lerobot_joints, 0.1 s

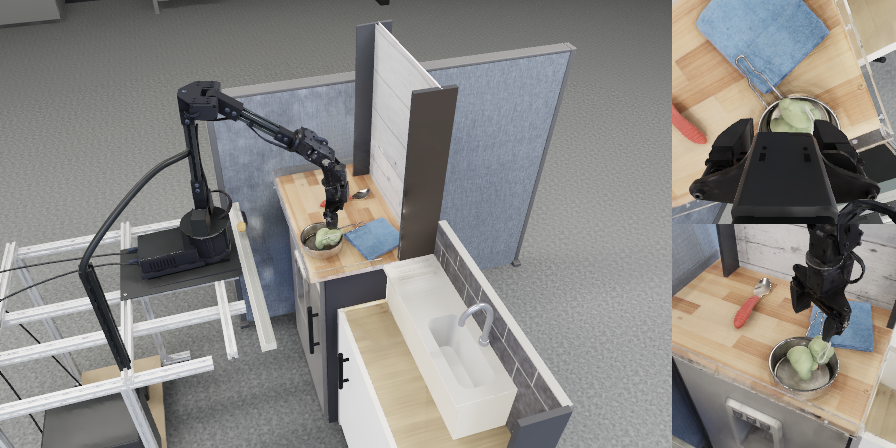R joints -14 4 31 10 50 9, 277 -56 89, 10 5 -99, -49 -87 -9, 56. Camera -13 -979 878, 23 73 -65, 95 -31 -1
{"j1.pos": -13.7, "j2.pos": 3.6, "j3.pos": 31.0, "j4.pos": 9.8, "j5.pos": 50.5, "j6.pos": 8.7, "grip.pos": 100}

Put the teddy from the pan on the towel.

{"j1.pos": -14.6, "j2.pos": 1.7, "j3.pos": 34.4, "j4.pos": 9.0, "j5.pos": 50.5, "j6.pos": 14.1, "grip.pos": 100}
